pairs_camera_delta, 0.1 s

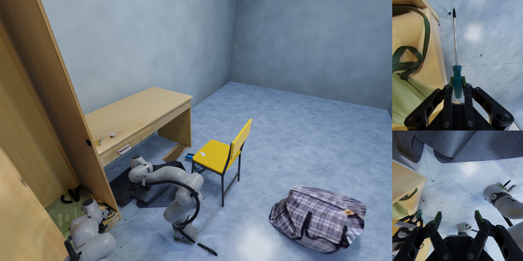R -440 516 1518, 1 93 36, 100 -2 2, 90. L -719 764 1435, 0 84 54, 84 30 -45, 28. Camera 1590, 0 -84 -55

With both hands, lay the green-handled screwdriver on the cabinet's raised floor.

R: grip=+1 | L: position x=+1 y=-2 z=+7 rotation rx=+0.2 ry=+0.4 rz=-0.4 grip=-28
